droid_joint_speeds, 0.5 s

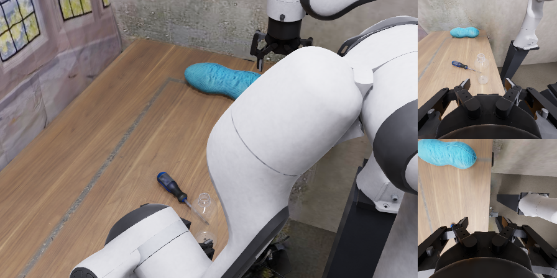R joints 1 -41 0 -154 -1 112 44, 325 -249 314, -1 -1 -100, -100 -3 1, 85. L joints -14 4 30 -143 -52 107 102, 392 189 172, -12 -79 -60, -99 14 1, 85. Camera 171 668 926, 26 -69 -68, -94 -35 0

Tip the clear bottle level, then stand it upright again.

[0.00, 0.00, 0.00, 0.00, 0.00, 0.00, 0.00, 0.00, 0.07, 0.28, -0.03, 0.13, -0.16, -0.25, 0.22, 0.00]
